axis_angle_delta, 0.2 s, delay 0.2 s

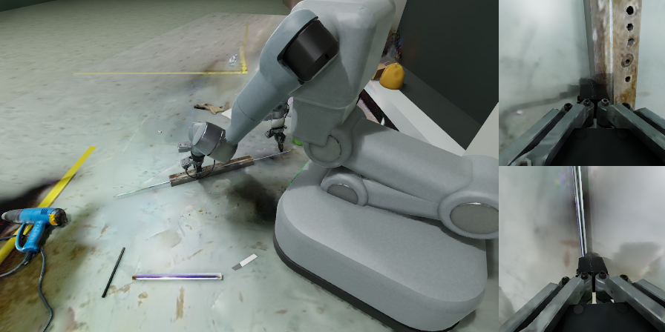R 278 -342 19, -26 11 -96, 78 -56 -27, 0. L 530 89 18, 21 -1 -98, 76 -63 17, 0. Camera -209 740 877, 42 -65 -63, -84 -55 0

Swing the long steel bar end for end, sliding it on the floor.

right position: -2.3 1.6 0.0; rotation: 0.11 0.42 -0.90 3.5
left position: 0.7 -0.5 0.1; rotation: 0.25 -0.26 -0.93 3.5
